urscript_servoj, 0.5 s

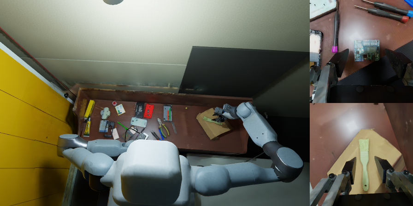R joints 38 11 -99 87 34 -8 -54, 407 -419 125, 10 33 -94, 96 -30 0, 38. L joints 32 -38 63 -130 -89 27 -65, 219 79 32, 29 -17 -94, -51 -86 0, 69. Camera 35 -7 1331, 36 2 -93, 6 -100 0
servoj([0.6617, 0.1981, -1.7262, 1.5131, 0.5857, -0.1476, -0.9466]) # right
rq_move(160) # right
servoj([0.5561, -0.6587, 1.0986, -2.2652, -1.5463, 0.4665, -1.1329]) # left
rq_move(82) # left

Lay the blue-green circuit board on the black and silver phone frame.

rq_move(159) # right
servoj([0.5679, -0.6707, 1.1074, -2.2430, -1.5329, 0.4374, -1.1288]) # left
rq_move(81) # left
